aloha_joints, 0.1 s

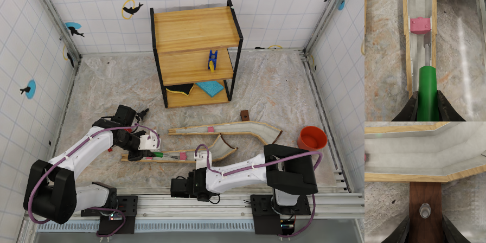R joints 87 100 54 -45 33 86, 111 -40 35, 55 -6 -83, -1 -100 6, 30. L joints -20 71 39 -46 33 70, 176 147 85, -2 -57 -82, -100 4 -1, 18. Camera -179 5 951, 49 3 -87, 0 -100 -4
[-0.346, 1.247, 0.687, -0.810, 0.573, 1.225, 0.18, 1.514, 1.739, 0.935, -0.785, 0.570, 1.504, 0.31]

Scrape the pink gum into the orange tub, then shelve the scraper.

[-0.355, 1.260, 0.660, -0.772, 0.540, 1.201, 0.05, 1.514, 1.730, 0.925, -0.789, 0.546, 1.507, 0.17]
